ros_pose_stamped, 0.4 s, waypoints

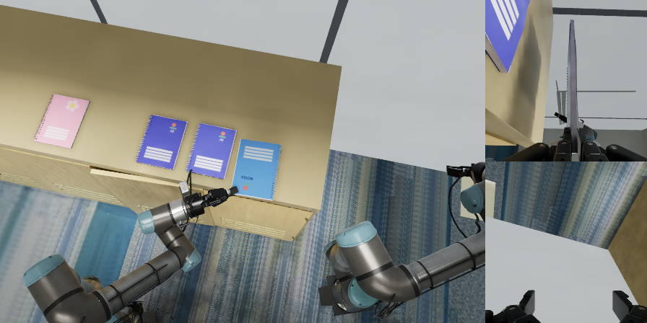R 369 -861 405, 48 0 -88, 4 100 2, 88. L 371 -43 476, 22 -98 1, -1 0 100, 10. Camera 6 -21 1753, 34 -5 -94, -14 -99 0
right_pose: {position: {x: 0.3693, y: -0.8608, z: 0.4045}, orientation: {x: 0.021, y: 0.969, z: 0.006, w: 0.247}}
right_gripper: {position: 0.0875}
left_pose: {position: {x: 0.3708, y: -0.0429, z: 0.4762}, orientation: {x: 0.701, y: 0.074, z: 0.079, w: 0.705}}
left_gripper: {position: 0.0101}

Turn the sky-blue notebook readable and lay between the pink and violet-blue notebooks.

right_pose: {position: {x: 0.3693, y: -0.8609, z: 0.4045}, orientation: {x: 0.021, y: 0.969, z: 0.006, w: 0.247}}
right_gripper: {position: 0.0876}
left_pose: {position: {x: 0.4282, y: -0.1071, z: 0.4854}, orientation: {x: 0.688, y: 0.157, z: 0.159, w: 0.691}}
left_gripper: {position: 0.0001}
